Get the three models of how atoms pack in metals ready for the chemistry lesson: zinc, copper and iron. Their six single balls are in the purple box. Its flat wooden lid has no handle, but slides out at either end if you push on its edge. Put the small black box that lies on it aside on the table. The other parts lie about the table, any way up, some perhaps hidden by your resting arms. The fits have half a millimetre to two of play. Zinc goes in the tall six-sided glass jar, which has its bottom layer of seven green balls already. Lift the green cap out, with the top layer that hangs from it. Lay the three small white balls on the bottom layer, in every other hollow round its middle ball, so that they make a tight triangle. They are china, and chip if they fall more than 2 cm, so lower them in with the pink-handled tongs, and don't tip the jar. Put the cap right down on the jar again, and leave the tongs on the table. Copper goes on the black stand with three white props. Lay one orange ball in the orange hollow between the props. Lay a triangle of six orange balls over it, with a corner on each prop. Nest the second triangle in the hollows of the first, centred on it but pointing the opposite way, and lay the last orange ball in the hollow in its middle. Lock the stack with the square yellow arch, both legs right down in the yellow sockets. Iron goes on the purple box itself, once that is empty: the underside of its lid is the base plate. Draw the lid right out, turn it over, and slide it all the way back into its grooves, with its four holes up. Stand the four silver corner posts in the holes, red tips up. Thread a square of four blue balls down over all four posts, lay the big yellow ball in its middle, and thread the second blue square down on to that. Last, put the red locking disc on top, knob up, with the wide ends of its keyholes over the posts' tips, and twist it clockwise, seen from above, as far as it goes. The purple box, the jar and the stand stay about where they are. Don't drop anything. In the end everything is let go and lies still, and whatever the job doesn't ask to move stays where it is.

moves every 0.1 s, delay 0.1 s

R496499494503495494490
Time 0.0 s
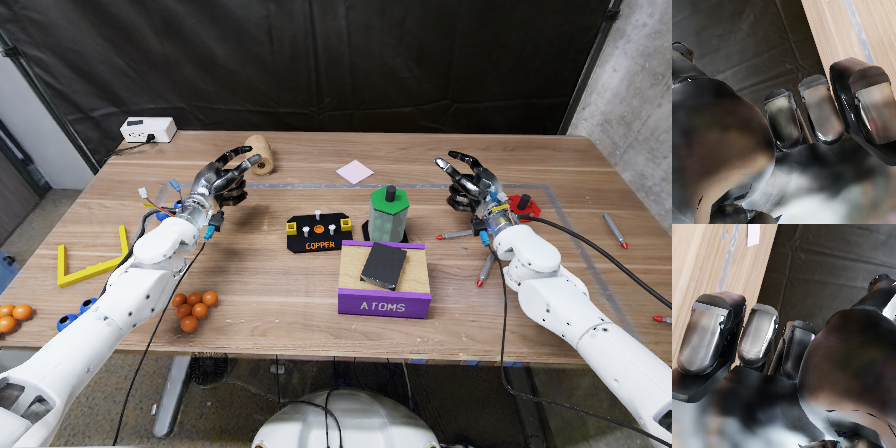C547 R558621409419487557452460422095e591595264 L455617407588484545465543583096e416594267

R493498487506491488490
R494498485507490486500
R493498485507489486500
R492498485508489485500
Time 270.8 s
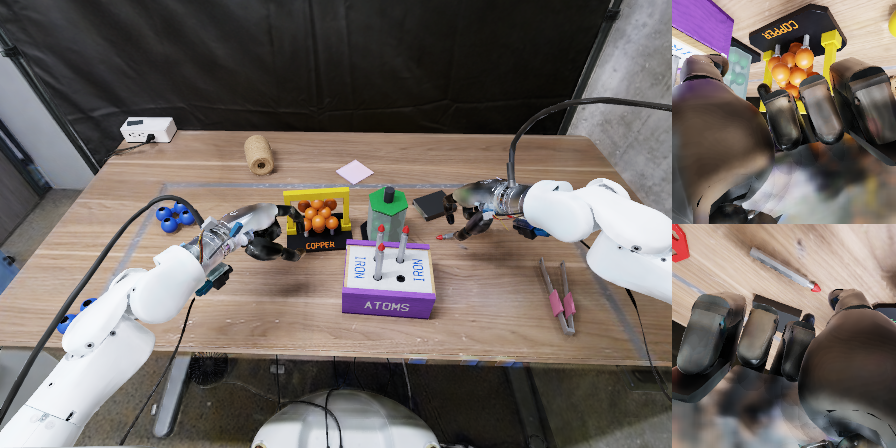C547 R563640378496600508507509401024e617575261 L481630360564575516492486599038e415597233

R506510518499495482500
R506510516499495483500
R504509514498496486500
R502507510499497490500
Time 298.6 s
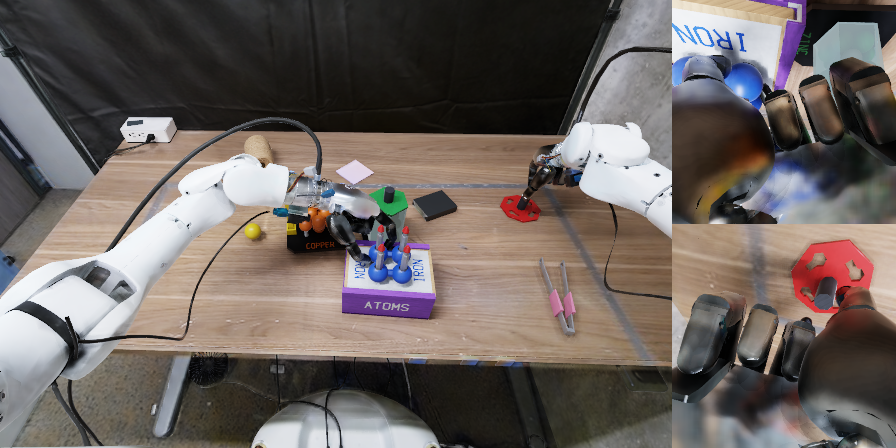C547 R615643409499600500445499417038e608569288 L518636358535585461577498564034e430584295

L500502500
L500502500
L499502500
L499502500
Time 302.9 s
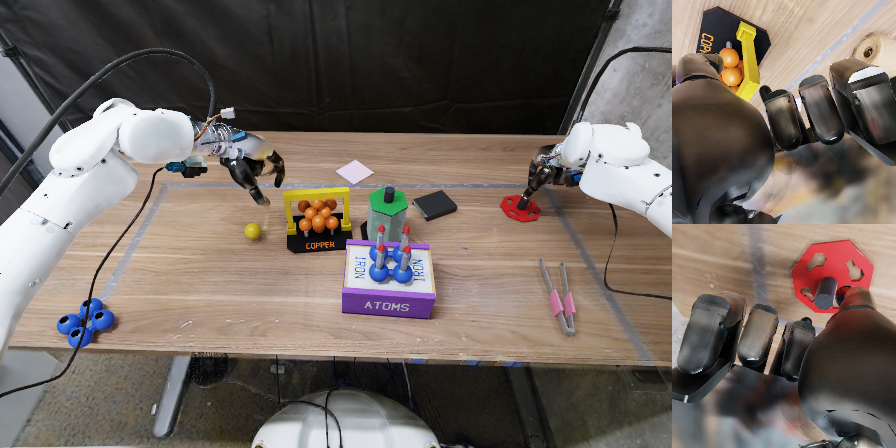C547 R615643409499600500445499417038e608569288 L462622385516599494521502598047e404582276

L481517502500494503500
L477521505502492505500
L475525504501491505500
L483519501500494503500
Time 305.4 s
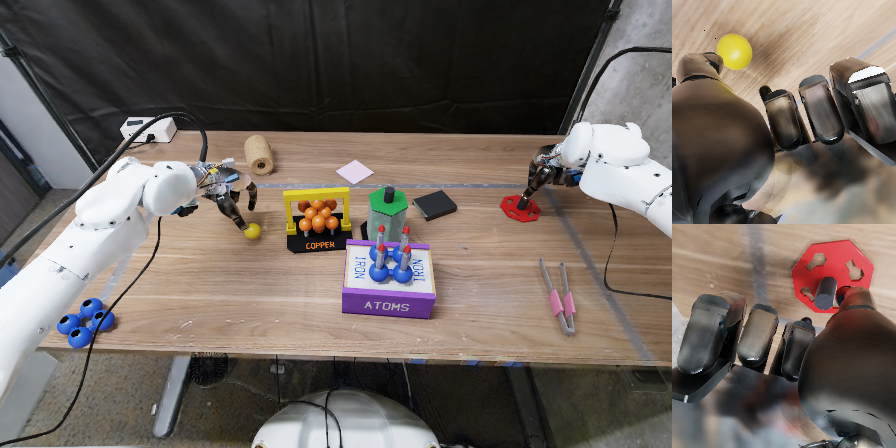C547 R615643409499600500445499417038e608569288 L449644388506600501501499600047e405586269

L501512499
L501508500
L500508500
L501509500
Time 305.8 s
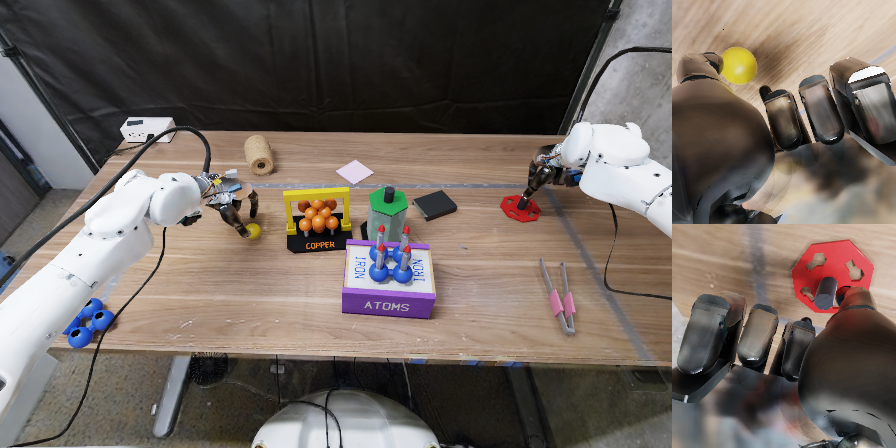C547 R615643409499600500445499417038e608569288 L449649388506600500501499600047e407587269

L501508500
L501508500
L500507500
L501507500
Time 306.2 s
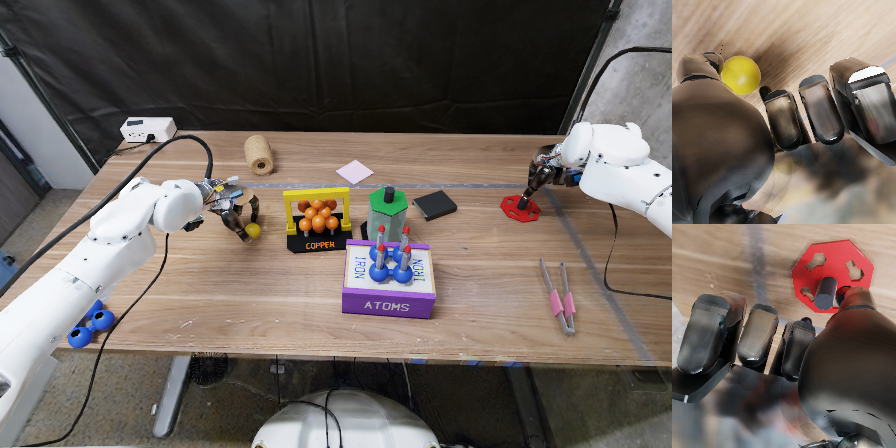C547 R615643409499600500445499417038e608569288 L449652388506600500501500600047e407588269

L501504500
hold
hold
L500499501500500500477
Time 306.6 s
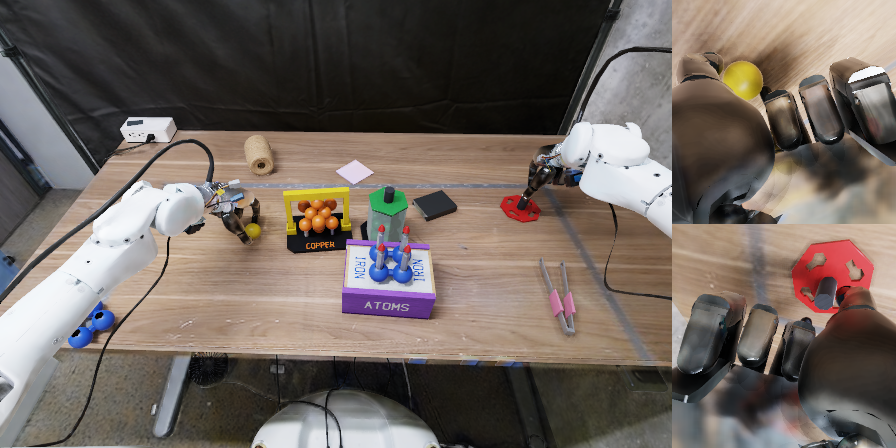C547 R615643409499600500445499417038e608569288 L449653387506600500501500600047e407588269

L500500501500500500477
L500500500500500500490
L500499500500500500494
L500499500500500501494
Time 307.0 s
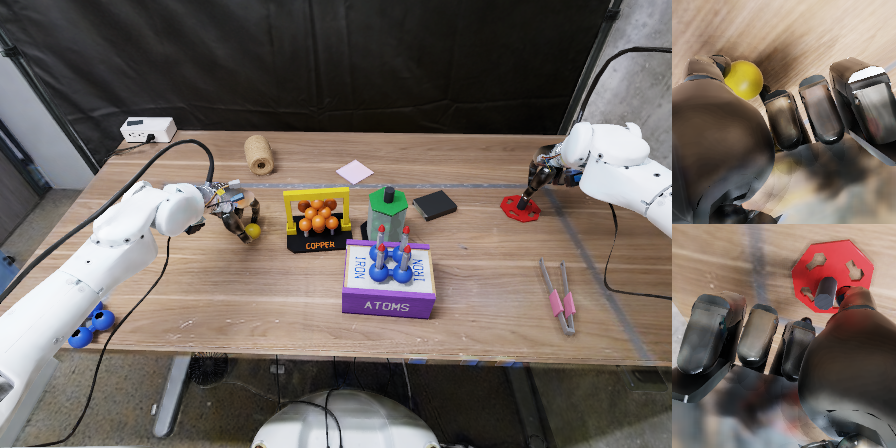C547 R615643409499600500445499417038e608569288 L449653387506600500501500600035e408588269

L500499500500500501494
L501500500500500500504
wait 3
L500490500
L500479500
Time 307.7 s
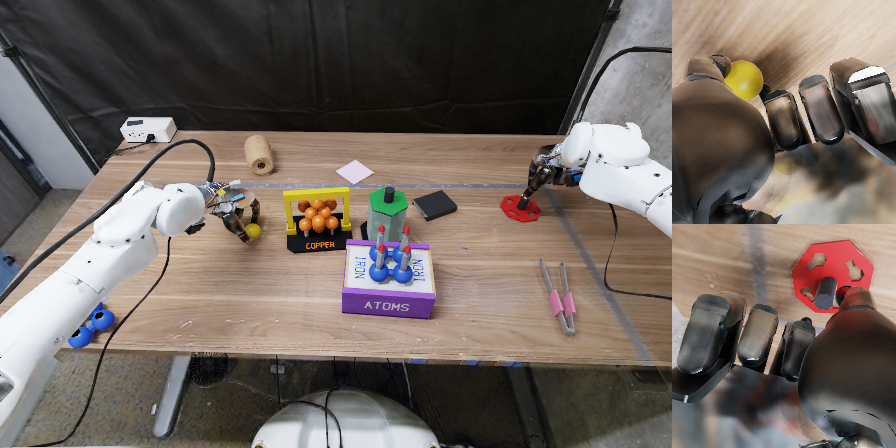C547 R615643409499600500445499417038e608569288 L449652387506600500501500600035e407588269

L505463499
L508453497
L521450492
L529452488
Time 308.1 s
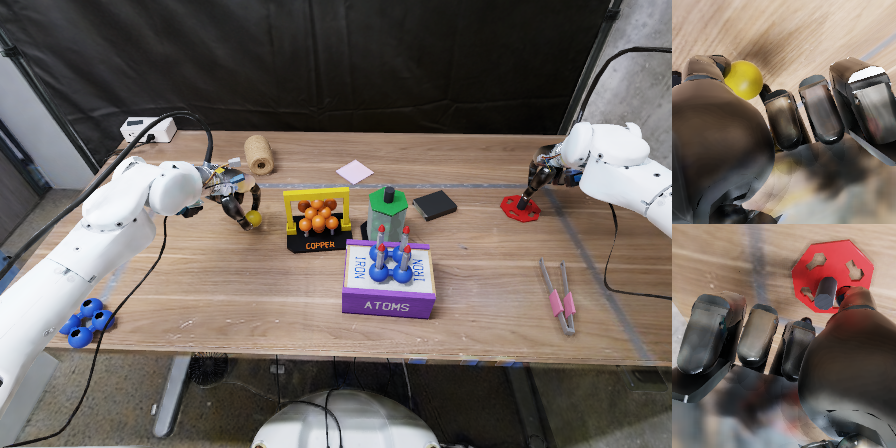C547 R615643409499600500445499417038e608569288 L453636385506600499500501600035e406587269

L537454485
L541456484
L543459483501502499500
L544462483501504500500
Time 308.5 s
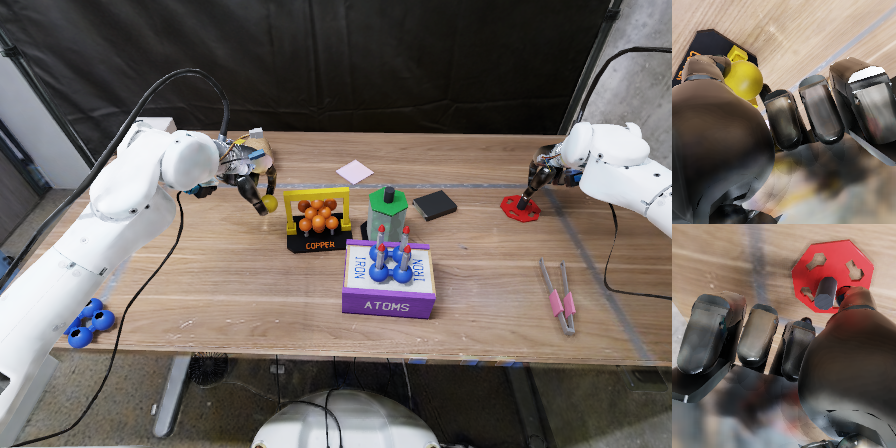C547 R615643409499600500445499417038e608569288 L467620378505600499501501600035e408587271

L536471487502511501500
L529477490503518502500e489485513
L521483492503519503500e484481513
L517484494503519504500
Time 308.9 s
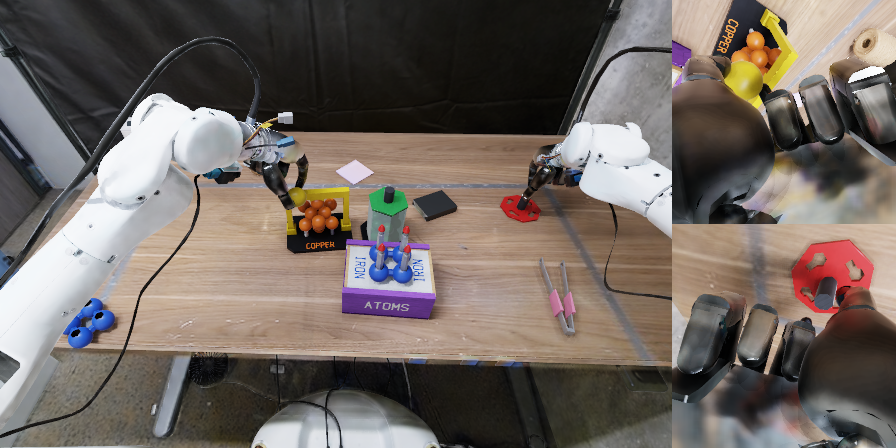C547 R615643409499600500445499417038e608569288 L481611372504600500521499598035e408585276

L518485493503519504500
L518486493503518504500
L520487493502519503500
L521488493502519503500
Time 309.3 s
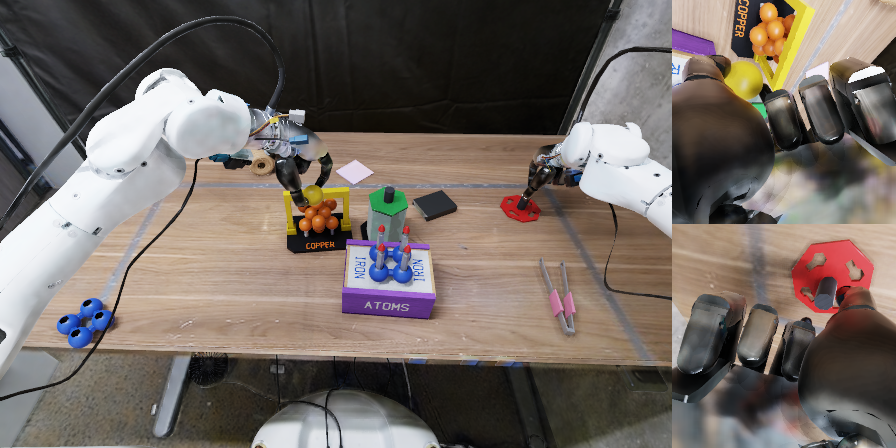C547 R615643409499600500445499417038e608569288 L490606368500600502547498588035e406580282

L521489494503519503500
L523490493503519503500
L524491492503519503500
L525491492503519503500e507484524
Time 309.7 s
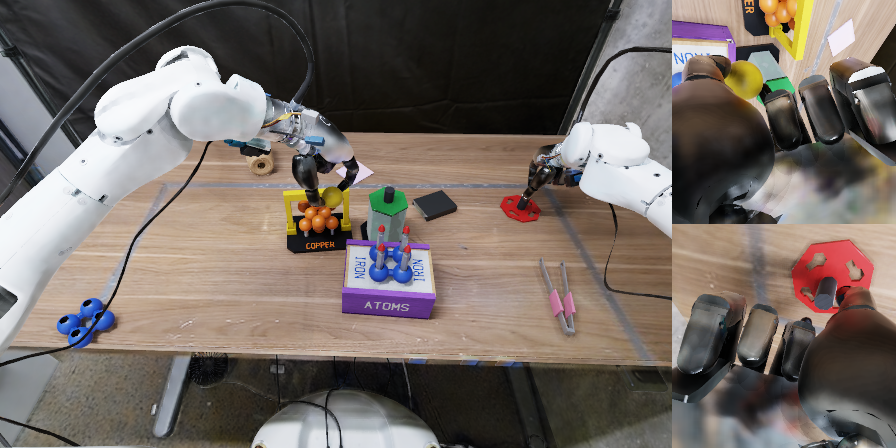C547 R615643409499600500445499417038e608569288 L499603364496600506569499572035e408575289

L525493492502519503500e509484524
L524494493502519503500
L526496492502519503500
L527497491503519502500
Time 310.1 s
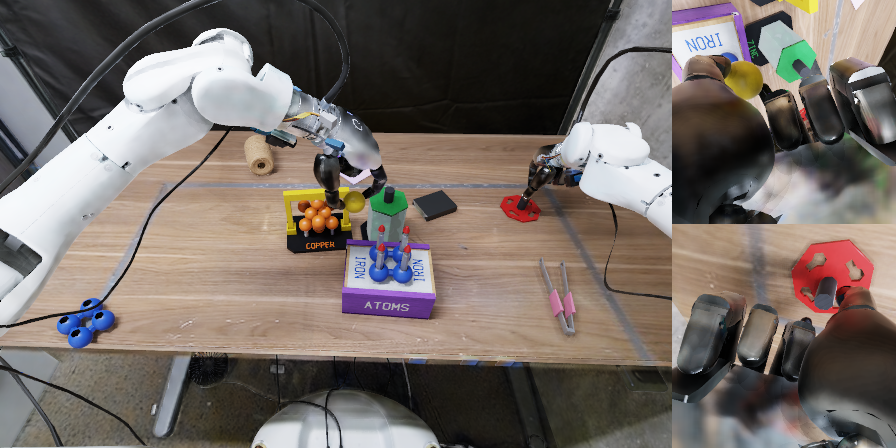C547 R615643409499600500445499417038e608569288 L508602359494599509586501551035e413570298

L527500491502520502500
L527502491502520503500
L525504492502518503500
L522504493502516502500
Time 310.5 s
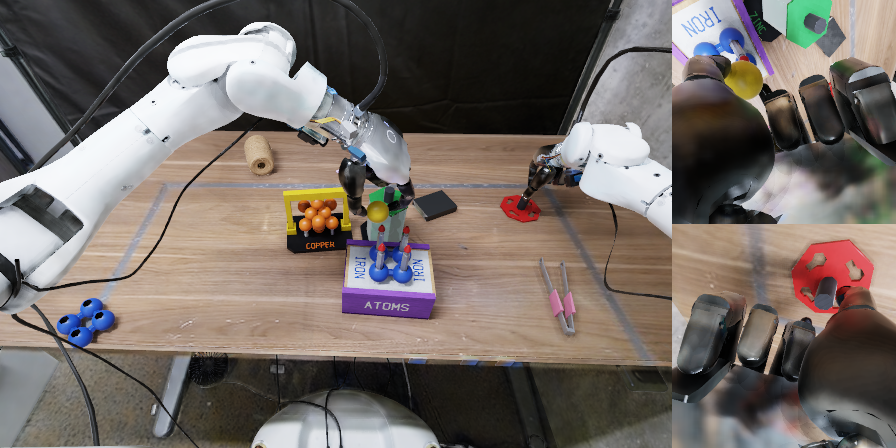C547 R615643409499600500445499417038e608569288 L518604355493599513597503526035e420567306

L516504495501512501500
L510506498501508501500
L506508499501505501500
L504509499500504500500
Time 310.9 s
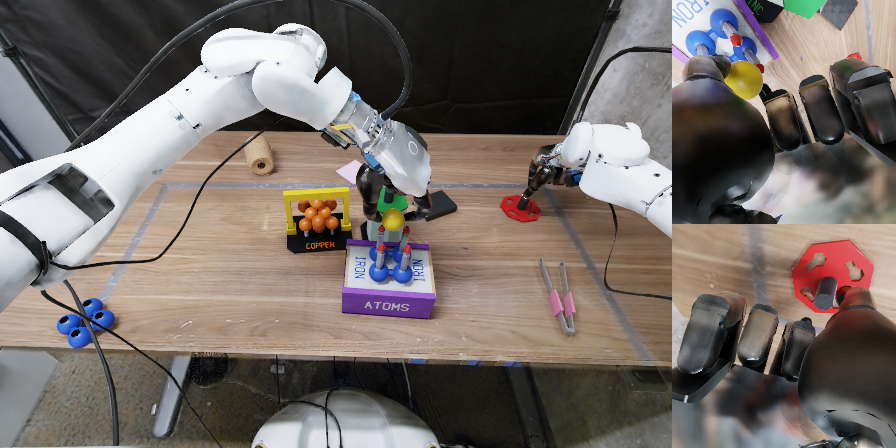C547 R615643409499600500445499417038e608569288 L522607353493599516599505513035e426565310

L503508499500503500500
L502508499500503500500
L503507498
L503507499500503501500
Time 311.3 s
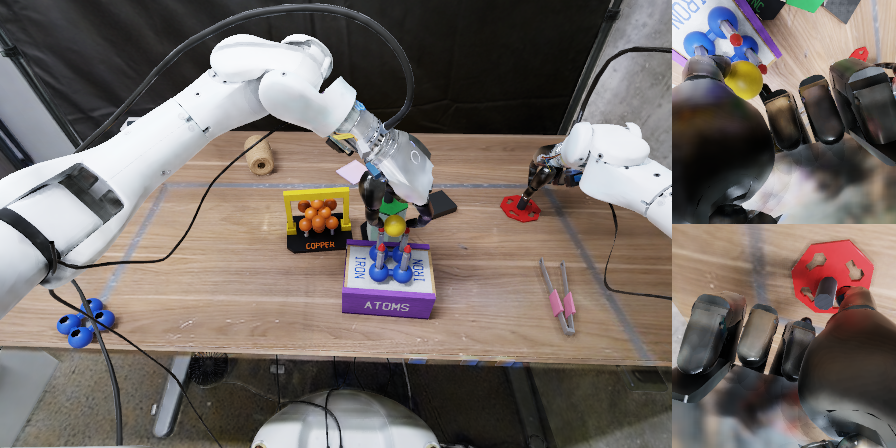C547 R615643409499600500445499417038e608569288 L524610353494598516599504509035e428565310

L502506499
L501503499
Le497496501
Le497496501
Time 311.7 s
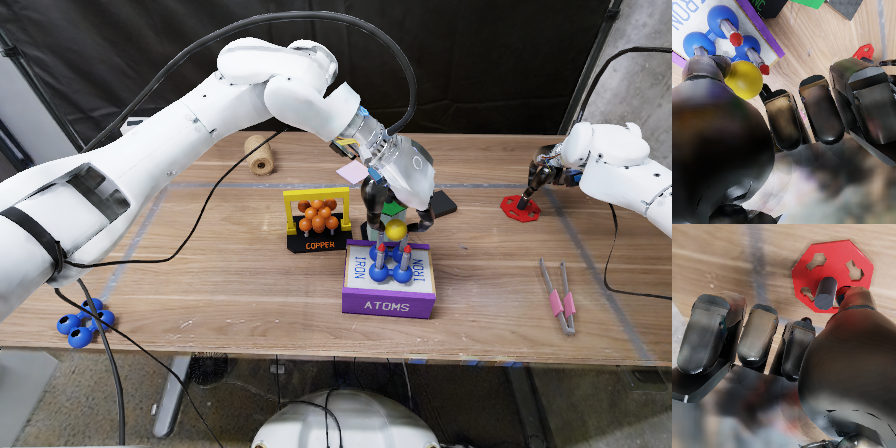C547 R615643409499600500445499417038e608569288 L525611352494599516600505507035e429565311

L498500502
L499499502
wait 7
L500511499
L500521499
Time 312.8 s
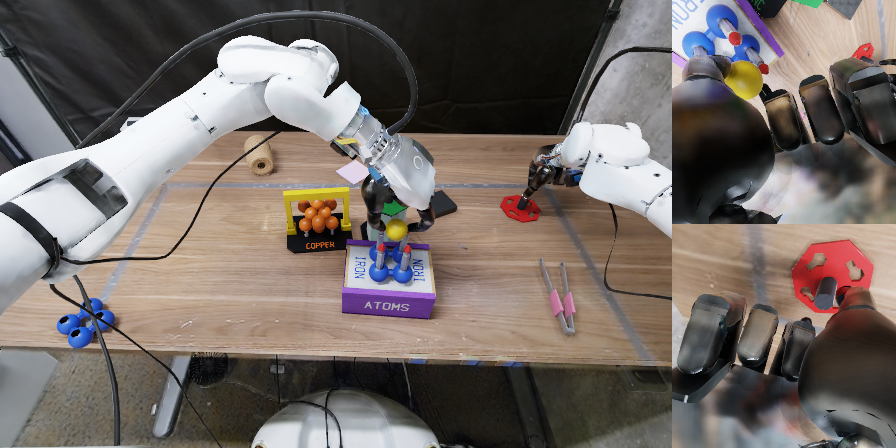C547 R615643409499600500445499417038e608569288 L524612353494598517600505507035e428565311

L499526497
L501522496
L502517496
L502510497
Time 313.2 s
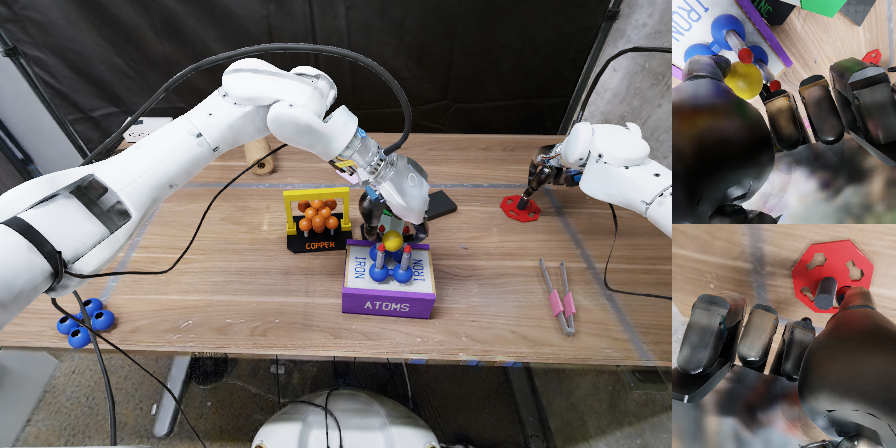C547 R615643409499600500445499417038e608569288 L524621353493598517600506508035e429567309

L502508497e496499499
L502508498e495498500
L499509500
L499508500
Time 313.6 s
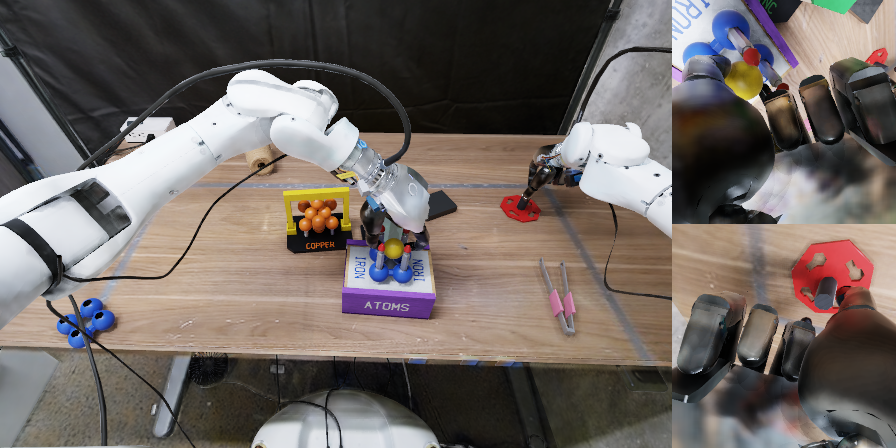C547 R615643409499600500445499417038e608569288 L524624352494598516600505507035e428568309

L500508500501500499500
L500509498
L500507498
L501503498e498497501
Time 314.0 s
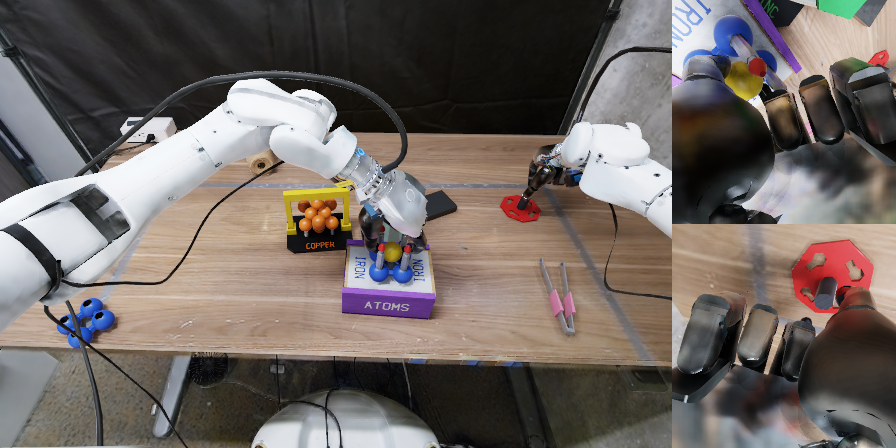C547 R615643409499600500445499417038e608569288 L524627352494598517600505507035e428569308

Le498496502
L499500500500500501517
L500499500500500500517
L500499500500500500509
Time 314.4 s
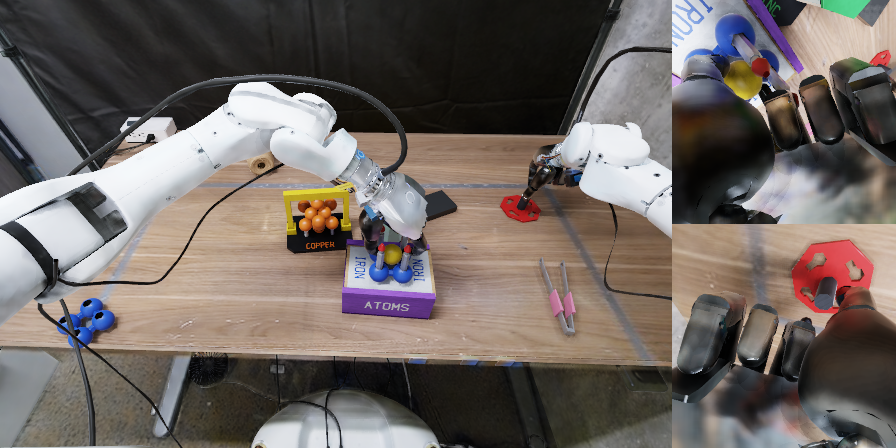C547 R615643409499600500445499417038e608569288 L524627352494598517600505507044e427568308

hold
hold
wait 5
L500491500
L500481501
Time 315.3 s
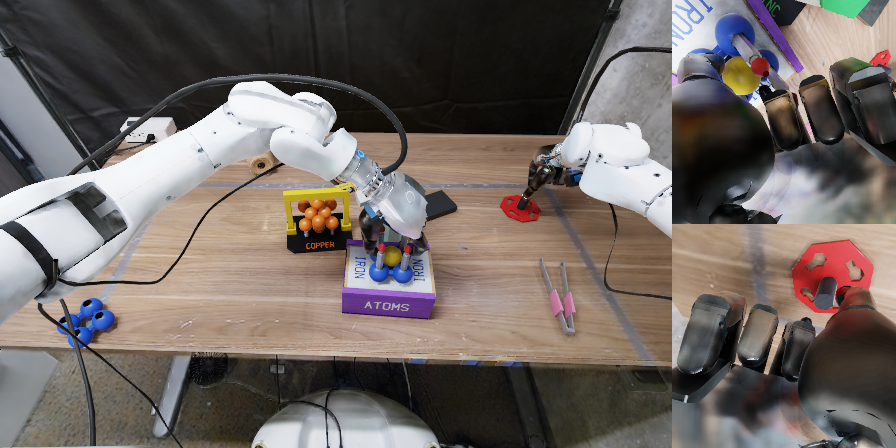C547 R615643409499600500445499417038e608569288 L524626352494598516600505507045e427567309

L501473503
L500470504
L500466503
L499464503
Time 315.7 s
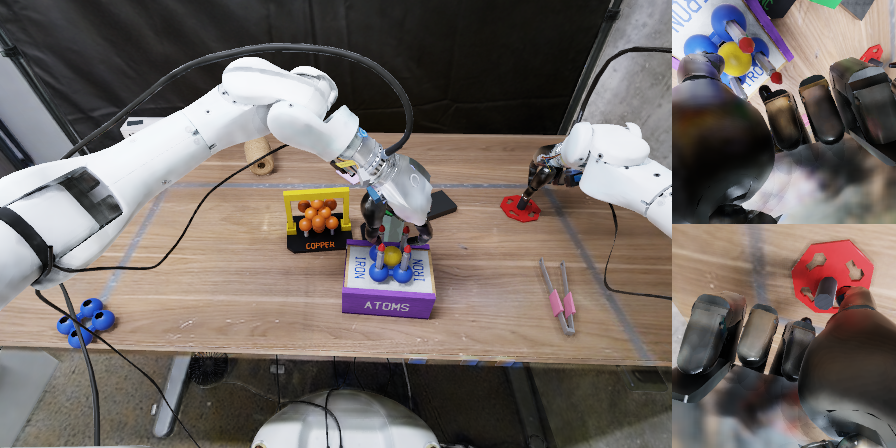C547 R615643409499600500445499417038e608569288 L524615351494599516600505507045e425564310

L489470502501492499509
L478478501501485498509
L467497496499481498505
L462510493498480499500
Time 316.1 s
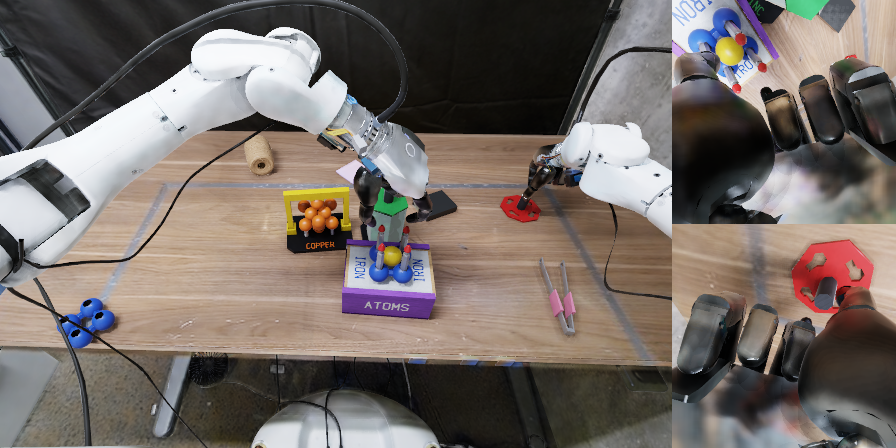C547 R615643409499600500445499417038e608569288 L517605352494599516596502527052e415564303

L460517491498480499500
L461518491498481498500
L462519491498480498500
L462519491498480498500
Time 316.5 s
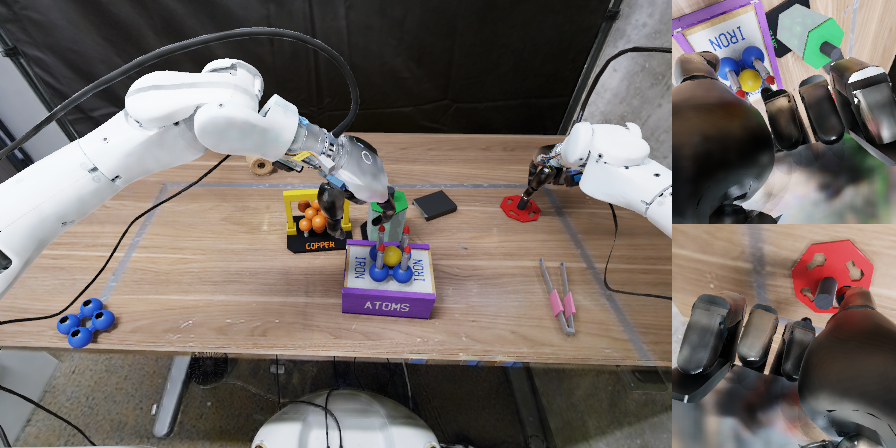C547 R615643409499600500445499417038e608569288 L504610350493599513587500550052e402568290

L463519489498481498500
L462520490498481499500
L463520490498480499500
L463519489498480498500
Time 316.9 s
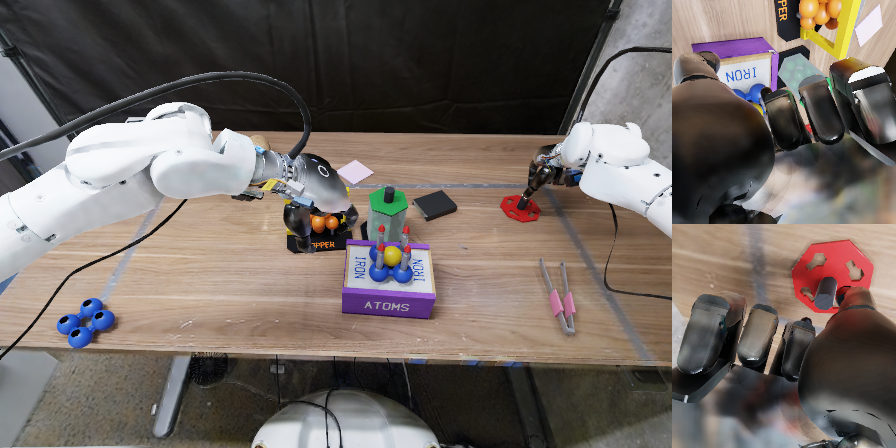C547 R615643409499600500445499417038e608569288 L489615348494599509567497574052e391566273

L463519488498481498500e479483462
L462520488498481499500
L462519489497481500500
L463518488497481499500
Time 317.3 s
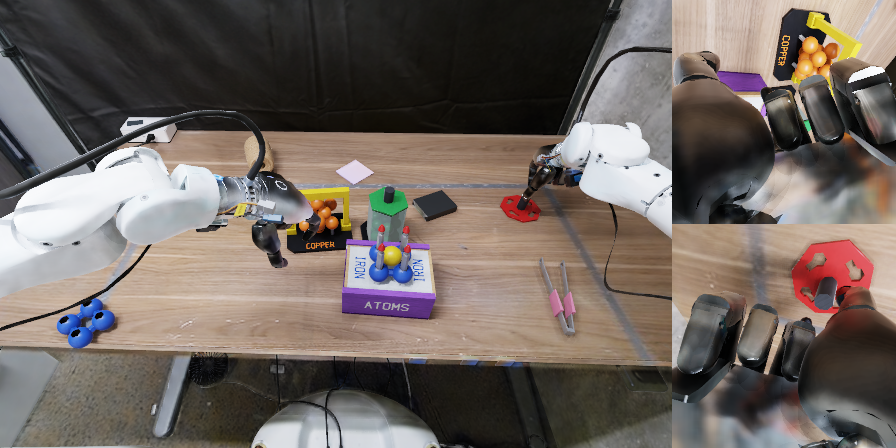C547 R615643409499600500445499417038e608569288 L476620346495600506547497588052e385561261

L464517489498481498500
L463518487498481499500e496497468
L464518487497481499500e500507466
L466518486497480497500
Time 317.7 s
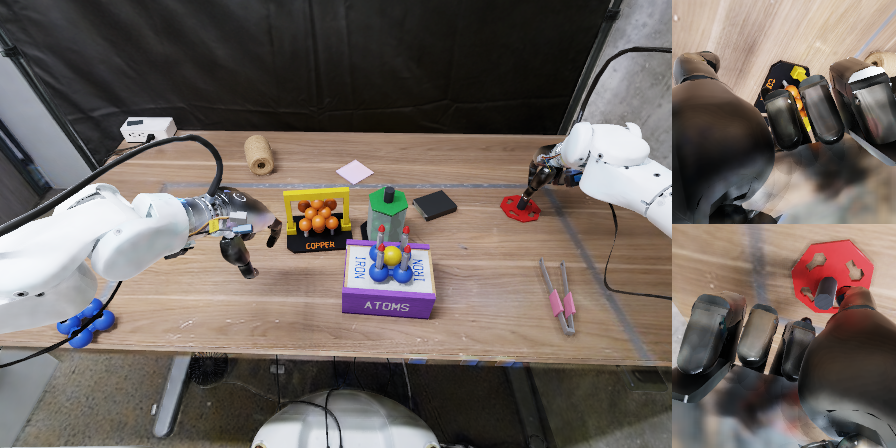C547 R615643409499600500445499417038e608569288 L462624345496600505522496598052e382557251

L466517486497480497500
L466514488498481497500e505513469
L466513488498483498500e506515467
L465514488497484497500
